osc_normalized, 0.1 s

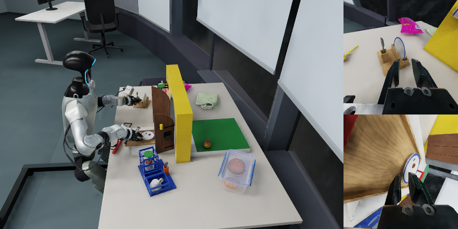R 282 -78 55, 59 47 -66, 51 42 75, 13. L 259 284 72, 67 65 -36, 73 -67 16, 24. Camera 367 -1108 909, 6 82 -57, 100 -8 0

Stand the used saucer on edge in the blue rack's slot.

[0.000, 0.000, 0.000, 0.000, 0.000, 0.000, 1.00, 0.000, 0.000, 0.000, 0.000, 0.000, 0.000, 0.42]
